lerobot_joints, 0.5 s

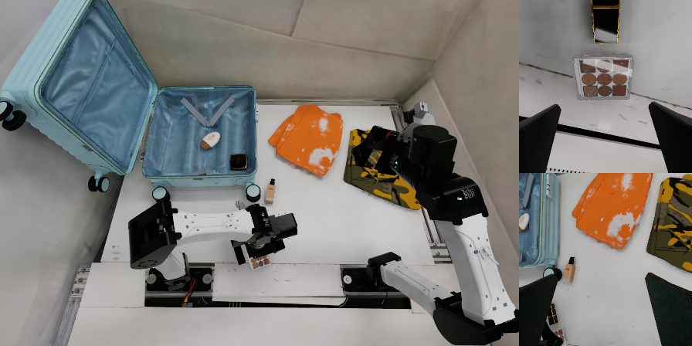R joints 17 54 79 -53 6 23, 252 -235 353, 87 16 -46, 1 -95 -31, 95. L joints -74 90 59 -60 -10 -93, 67 58 61, 16 7 -98, 33 -94 -1, 95. Camera -168 52 955, 51 1 -86, 0 -100 0
{"right_j1.pos": 16.7, "right_j2.pos": 53.6, "right_j3.pos": 79.4, "right_j4.pos": -53.0, "right_j5.pos": 5.8, "right_j6.pos": 23.4, "right_grip.pos": 99, "left_j1.pos": -74.0, "left_j2.pos": 89.6, "left_j3.pos": 58.8, "left_j4.pos": -59.8, "left_j5.pos": -9.9, "left_j6.pos": -93.2, "left_grip.pos": 99}

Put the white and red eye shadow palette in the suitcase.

{"right_j1.pos": 16.7, "right_j2.pos": 53.6, "right_j3.pos": 79.4, "right_j4.pos": -53.0, "right_j5.pos": 5.8, "right_j6.pos": 23.4, "right_grip.pos": 99, "left_j1.pos": -73.7, "left_j2.pos": 94.0, "left_j3.pos": 55.3, "left_j4.pos": -52.8, "left_j5.pos": -10.1, "left_j6.pos": -93.9, "left_grip.pos": 100}
